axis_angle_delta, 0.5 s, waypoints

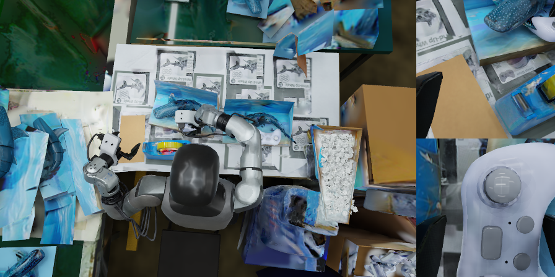R 257 79 52, -13 42 -90, 99 6 -12, 64. L 155 274 197, 74 -33 -58, -38 -92 2, 82. Camera 15 -24 1111, 19 2 -98, 11 -99 0

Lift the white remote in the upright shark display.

right position: 0.1 -0.2 -0.4; rotation: -0.60 -0.77 0.23 1.1; gripper: 4.0
left position: 0.0 0.0 0.0
